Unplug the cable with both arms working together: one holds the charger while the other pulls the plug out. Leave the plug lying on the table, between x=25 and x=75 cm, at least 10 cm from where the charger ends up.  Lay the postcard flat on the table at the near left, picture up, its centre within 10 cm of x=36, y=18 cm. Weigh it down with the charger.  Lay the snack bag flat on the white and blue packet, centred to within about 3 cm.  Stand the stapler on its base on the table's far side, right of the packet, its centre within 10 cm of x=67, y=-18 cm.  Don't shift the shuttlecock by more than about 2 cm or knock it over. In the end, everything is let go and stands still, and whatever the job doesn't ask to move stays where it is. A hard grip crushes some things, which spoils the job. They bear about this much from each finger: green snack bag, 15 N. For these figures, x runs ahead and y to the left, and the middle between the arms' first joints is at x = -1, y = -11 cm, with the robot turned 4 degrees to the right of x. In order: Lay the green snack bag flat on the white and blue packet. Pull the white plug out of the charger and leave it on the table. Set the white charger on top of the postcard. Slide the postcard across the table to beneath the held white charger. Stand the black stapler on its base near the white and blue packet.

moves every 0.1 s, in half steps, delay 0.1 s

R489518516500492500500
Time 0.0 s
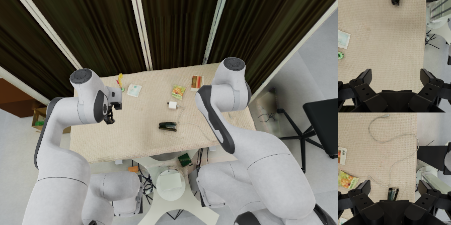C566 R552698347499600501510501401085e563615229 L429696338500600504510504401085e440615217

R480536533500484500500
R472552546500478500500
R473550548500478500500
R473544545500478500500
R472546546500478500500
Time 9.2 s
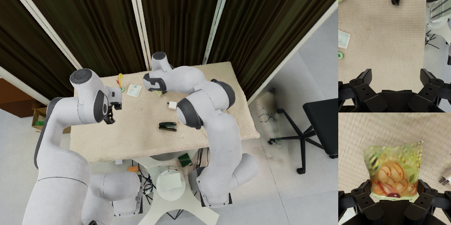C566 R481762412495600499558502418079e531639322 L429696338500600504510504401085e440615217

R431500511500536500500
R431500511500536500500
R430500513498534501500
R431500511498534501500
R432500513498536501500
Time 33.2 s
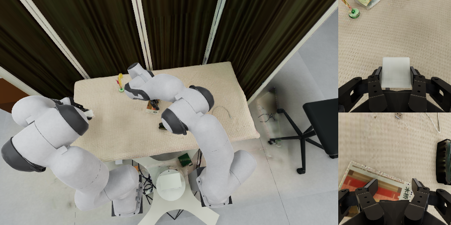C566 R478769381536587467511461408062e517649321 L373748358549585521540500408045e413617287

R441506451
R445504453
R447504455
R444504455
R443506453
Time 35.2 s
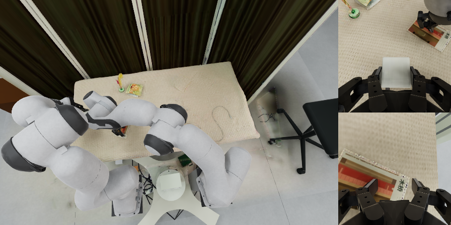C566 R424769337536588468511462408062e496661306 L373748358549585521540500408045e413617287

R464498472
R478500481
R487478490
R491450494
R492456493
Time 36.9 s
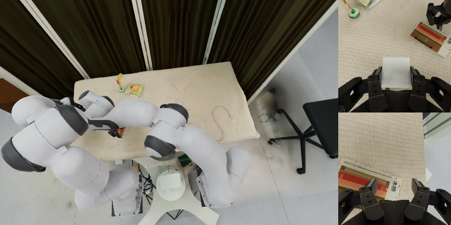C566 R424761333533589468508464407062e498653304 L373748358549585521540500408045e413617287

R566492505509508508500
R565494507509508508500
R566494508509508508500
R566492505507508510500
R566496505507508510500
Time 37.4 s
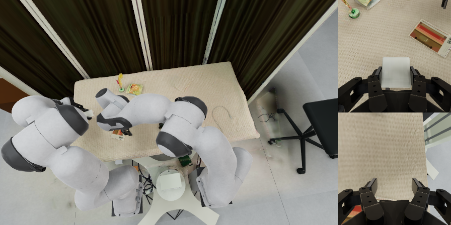C566 R441758336525593473503471404062e512634300 L373748358549585521540500408045e413617287

R568496507509506508500
R568496507509506508500
R565496507509508508500
R566500508509508508514 L518506487500494500490
R566502508509508506514 L536510471500486500490
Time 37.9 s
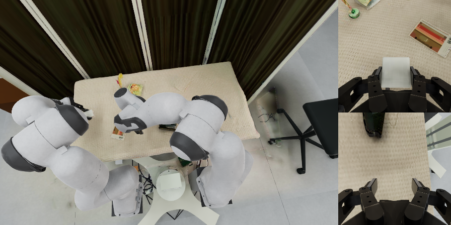C566 R458757338516596478498478402063e523623295 L373748358549585521541500409045e414617286

R566502508509508506512 L551512457501482502490
R566502508510508507500 L551512457501482502490
R566502508510506507500 L547512463501482502490
R566504508510506507500 L547514463501482502490
R564506509511506504500 L548512461501482502490
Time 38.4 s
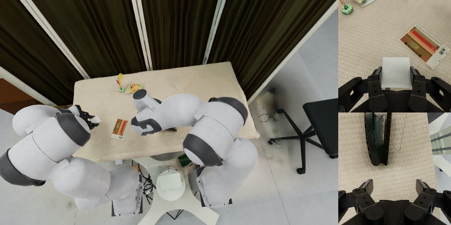C566 R475757340510598485492486401076e533616290 L384751347545585528554500416045e419612277

R566508511511508504500 L550512460500482500490
R567510510511508504500 L548512461500482500490
R564508509510506507500 L545512464500482500490
R539504506506502505500 L530506480503490500490
R531504504505502504500 L524506482503492500490
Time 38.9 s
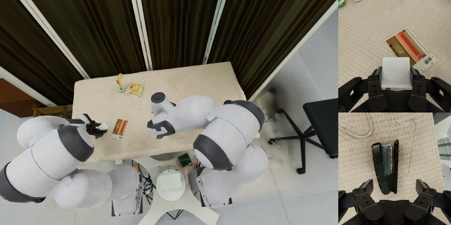C566 R491760343504600493485494401076e540612287 L396754337540585535566500425045e424609268

R526506505504504502500 L521506484500490500490
R536508505507506502500 L528508477500490500490
R530504503505502504500 L524504485501492502490
R520502503504500502500 L514502492503494500490
R517502502503502500500 L514504492500496500490
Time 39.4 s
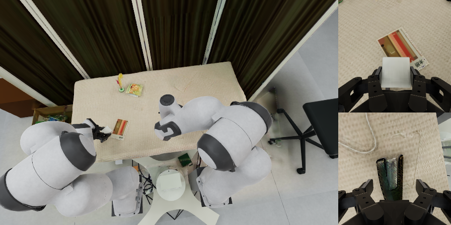C566 R499761344502600497483498402076e543611286 L402755333537585538572500430045e427608263

R516502505 L512502493500496500490
R514502502504502502500 L510502493501496502490
R514502502 L512502493501496502490
R514502502 L511502492500496500490
R512500503 L511502494
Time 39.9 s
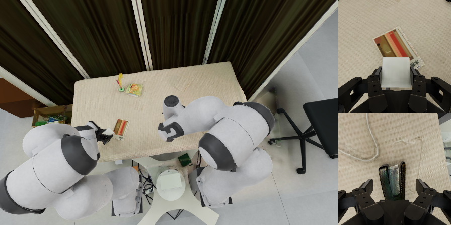C566 R503762344501600499481499402076e544611286 L404756330535585539574500433045e428607261

R505498504 L504500499
hold
hold
hold
L516506521
L530514537
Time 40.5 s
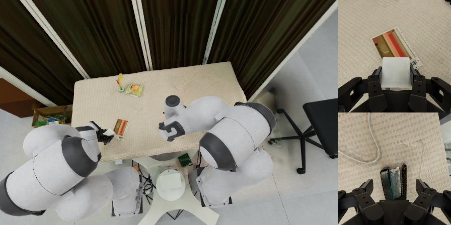C566 R504762345501600499481499402076e545611286 L406756330535585539575500433045e428607262

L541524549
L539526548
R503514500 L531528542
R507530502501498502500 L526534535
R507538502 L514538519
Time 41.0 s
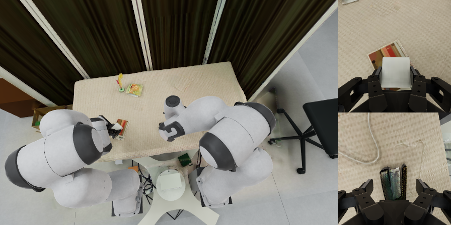C566 R504763344501600499481500402076e544611286 L415762341535585539574500433045e428609273

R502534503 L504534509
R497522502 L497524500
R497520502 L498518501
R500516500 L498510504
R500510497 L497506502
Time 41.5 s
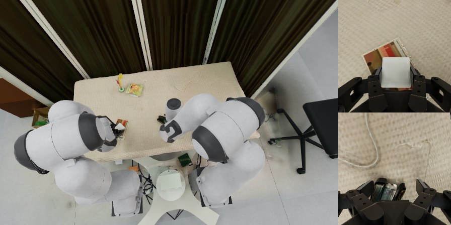C566 R504769345500600500482500402076e540614291 L417768342535585539575500433045e427612283

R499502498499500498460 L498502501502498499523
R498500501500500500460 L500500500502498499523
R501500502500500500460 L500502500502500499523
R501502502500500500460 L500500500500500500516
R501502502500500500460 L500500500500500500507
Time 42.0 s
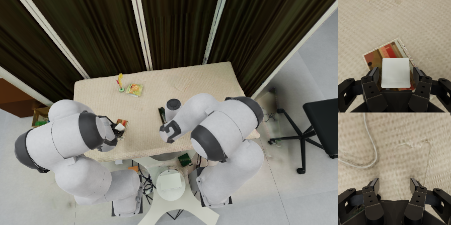C566 R504770345500600500482500402050e540614292 L417768342535585540575500434065e427613283

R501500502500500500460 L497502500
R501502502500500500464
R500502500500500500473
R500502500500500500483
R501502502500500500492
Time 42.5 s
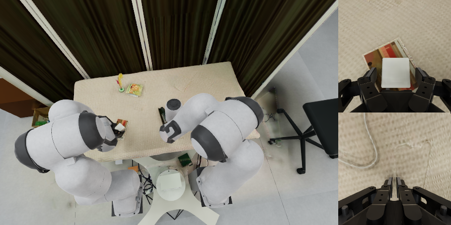C566 R504770345500600500482500402005e540614292 L416768342535585540575500434068e427613283

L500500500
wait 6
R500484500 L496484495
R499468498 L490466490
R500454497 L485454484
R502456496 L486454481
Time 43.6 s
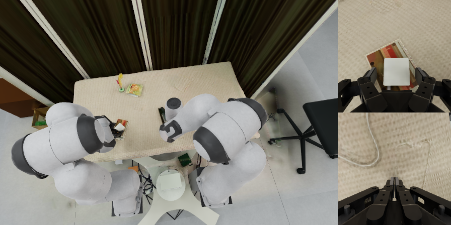C566 R504766345500600500482500402001e542613290 L415764342535585540575501434068e428611278

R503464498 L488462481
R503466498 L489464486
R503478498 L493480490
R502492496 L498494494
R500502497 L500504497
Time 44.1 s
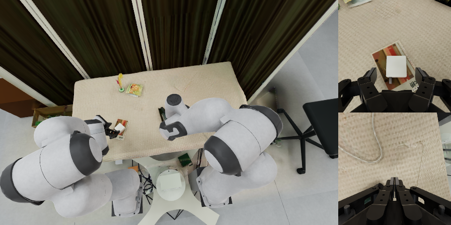C566 R504758345500600500482500402001e547610283 L413756339535585540575501434068e429608265

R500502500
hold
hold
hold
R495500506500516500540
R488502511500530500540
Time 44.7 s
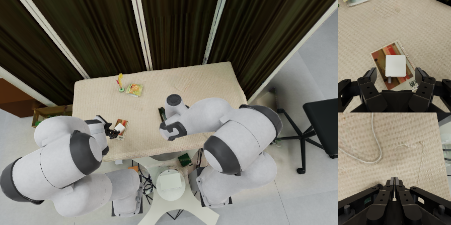C566 R504759345500600500480500402003e547610283 L413756338535585540575500434068e429608265

R481502514499536498540
R482504513499538498540
R484502515500538500540
R484502515500538500540
R482502513500538500537
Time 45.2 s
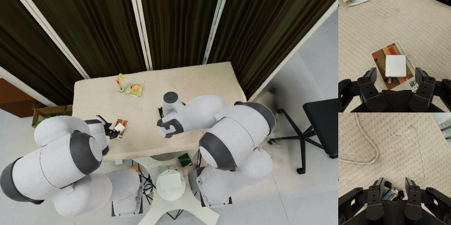C566 R501759349500600500448500414044e544611286 L413756338535585540575500434068e429608265

R481502514500538500528
R484502515499540498519
R484502515499540498510
R481502514500538500500
R482502513500536500500
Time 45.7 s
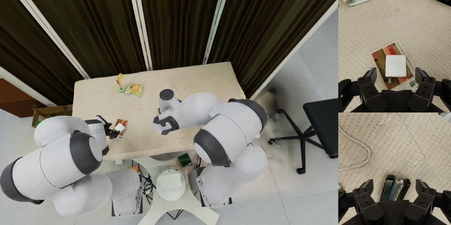C566 R496760353501600500421501439076e541613289 L413756338535585540575500434068e429608265

R490502507500522500500
R490500507498518501500
R490500507498522501500
R487500510500524500500
R491502504499514498500
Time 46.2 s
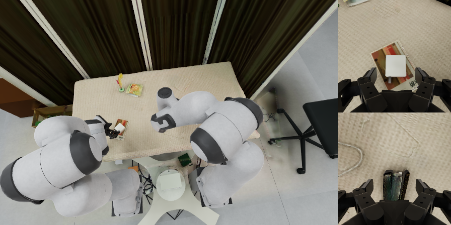C566 R493760356500600500409500459076e539614291 L413756338535585540575500434068e429608265

R492500503499514498500
R494500509500522500500
R492500509500520500500
R493502500500508500500
hold
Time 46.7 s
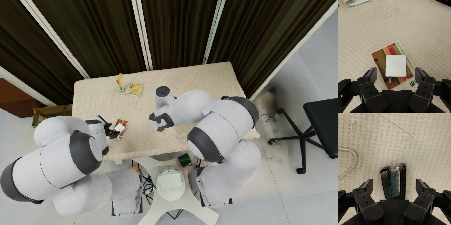C566 R491761357500600500404500473076e537615292 L413756338535585540575500434068e429608265

hold
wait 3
R504514499
R508532501
R507542502
R501538502
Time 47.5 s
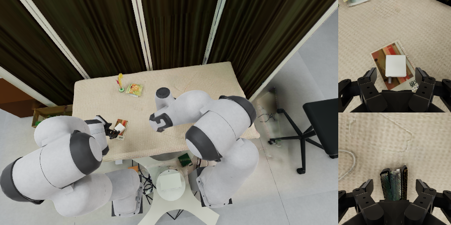C566 R492764357501600500404501473076e535616293 L413756338535585540575500434068e429608265

R496526501
R497520500
R500514503e482508503
R498506501e488504497
R496500501498500501460
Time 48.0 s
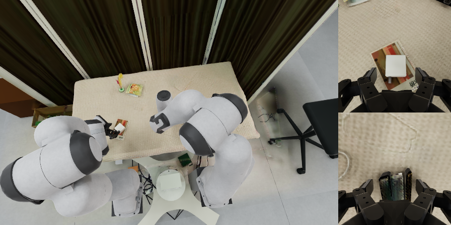C566 R493770357500600500404500473076e532619297 L413756338535585540575500434068e429608265

R499500498499500498460
R502502503500500500460
R498502501500498500460
R500502500500500500460
R500502500500500500460
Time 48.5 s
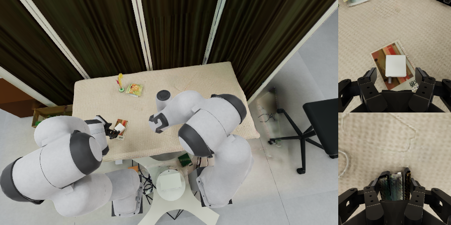C566 R492770358500600500404500473051e531619296 L413756338535585540575500434068e429608265

R500502500500500500460
R500502500500500500460
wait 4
R500486500
R500472500
R502456499
R500450497
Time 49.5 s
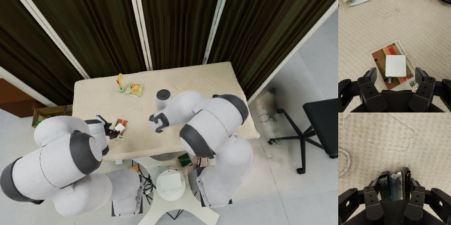C566 R492767358500600500404500473051e532618295 L413756338535585540575500434068e429608265

R500458497
R500464497
R503478498
R503490498
hold
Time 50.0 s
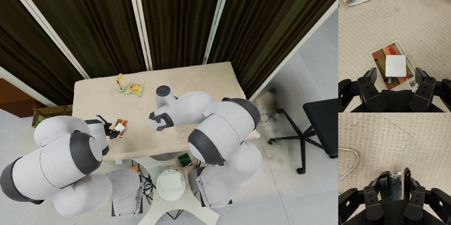C566 R492759357500600500404500473051e537614290 L413756338535585540575500434068e429608265

hold
R498496501
R498496501
hold
hold
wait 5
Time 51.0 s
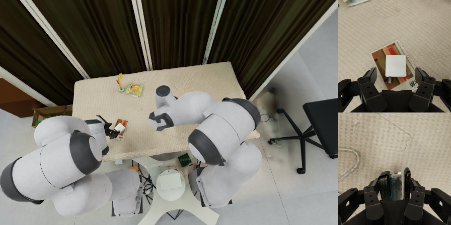C566 R492759357500600500404500473051e538614290 L413756338535585540575500434068e429608265

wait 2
R501494504502486496490
R503488510504472492490
R502484513506466491490
R502484513506466491490
R504486512507464490490
R504484512506464488490
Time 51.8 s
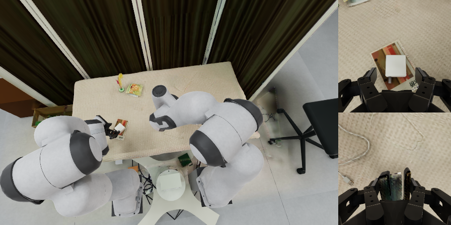C566 R493756360507600505415508448051e539613289 L413756338535585540575500434068e429608265

R504486512507464490490
R502486513507464490490
R502488513508464491490
R501488512510464493490
R502488513509464496490
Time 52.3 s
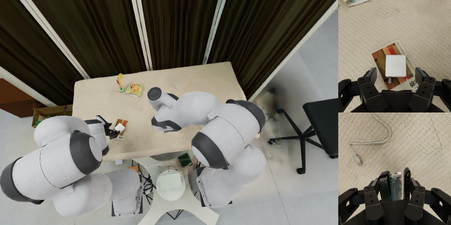C566 R493752363513598516438520424051e540613287 L413756338535585540575500434068e429608265

R504488512510464497490
R502488513512464499490
R502490513513464498490
R503492510513464498490 L523492510495498494500
R502492513513464498490 L543486521489496488500
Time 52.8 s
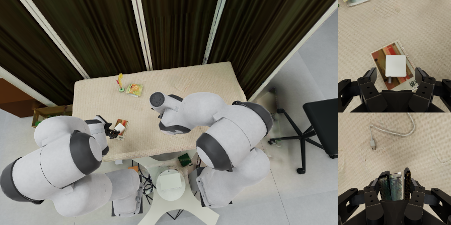C566 R493749367509595529467530411051e543611286 L413756339535585540575499434068e430608265

R502492513512464499490 L559480529486496485500
R504492515510464497490 L556478528488496487500
R501494514510464497490 L555478524486496485500
R501494514513464498490 L556478525485496486500
R501496514513464500490 L558478527485496486500
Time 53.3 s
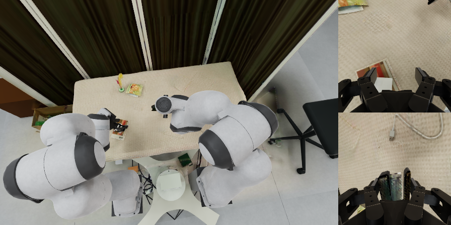C566 R494746370500591541499541409051e545611286 L427752345545583532577482438068e432607265

R502498516511464502490 L558478527485494486500
R500500517511464504490 L556480525485494486500
R498500514510464507490 L555480527485496486500
R497500512509462508490 L556482525485496486500
R497500512512460509490 L556480528486496485500
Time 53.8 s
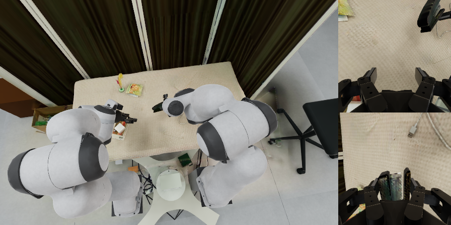C566 R494745373484587547526550417051e545613291 L443746352555580524576464446068e433608266

R497500512512456509490e624520580 L558480527486496485500
R500500513514450512490e670530590 L556480528486494485500
R497490520518440517490e695542594 L556482528485494486500
R486470531522430523490e721556595 L558482527485496486500
R478446544528424531490e744570590 L558482527486496485500
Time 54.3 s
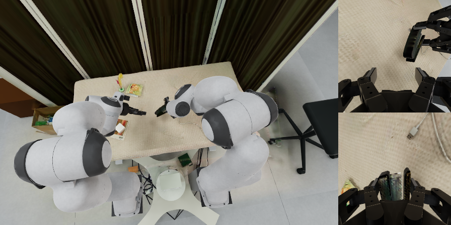C566 R496753371478588542541548423051e552616301 L458741359565574517572447455068e435608271

R475428556532422536490e754582580 L553480528488494487500
R474414562532436536490e732574557 L532488516492496493500
R477406567535442536490e714576540 L528490514494498495500
R485412561533452530490e678572524 L527490512491498492500
R495438544522464523490e628564517 L534488515491498492500
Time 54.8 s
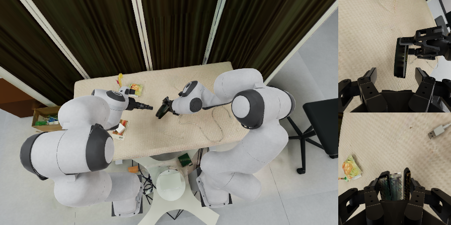C566 R494750375453580537560560447051e577626314 L468737364571569513568437462068e435609275

R499478516508480511490 L524494512494498495500
R484506492501486502490 L519494508495498496500
R478490501502490503490 L515494506
R498492507501492504490 L516494508498498497500
R506498501501490504490 L515496504496498495500
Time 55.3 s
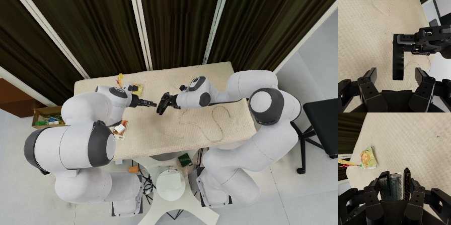C566 R493745379441573535563569463051e592635317 L474735367574566511565432466068e436610278

R498498501502490503490e526524508 L514498505
R494496502502492503490e520520507 L513496508496500498500
R497496502501494504490 L512494506
L507498502
R496494501 L500500500
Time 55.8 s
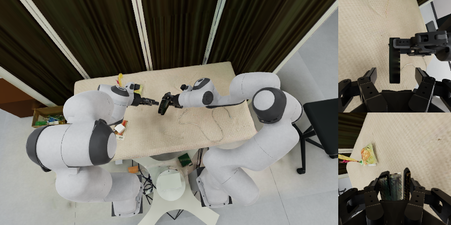C566 R494745380438571532564570468051e596638318 L477734369576564510563430468068e436611279

R494494499
R496494498
R496494498
R497494500
R497494500
R497494500
R496494498
R497494500
R497496500
hold
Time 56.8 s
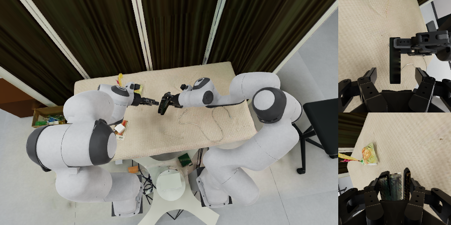C566 R494745380437571532564570469051e596639318 L477734369576565509564430468068e436611280

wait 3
L516514501
L530528503
L542538506500498497500
L537536510
L524524509
L519518508500500500487
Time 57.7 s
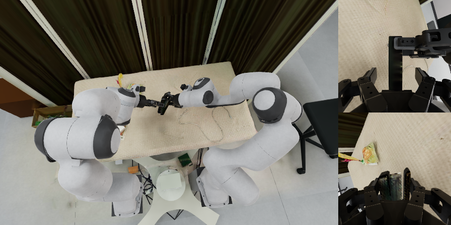C566 R493745380437571532563571468051e596639318 L484741369576564509563429469068e438613285

L518514507500500500487
L518516507500500500490
L514514505
L511510504
L508508504
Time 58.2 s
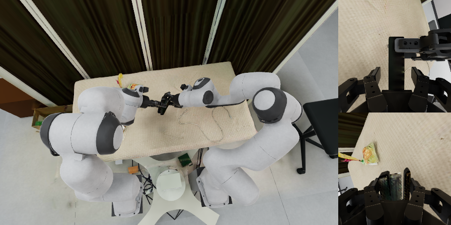C566 R493745380437571532563571468051e596639318 L487744370576564509563429469055e439614288

L511510504
L514512505
L512510503
L505506504502500499460
L501502504502500499460
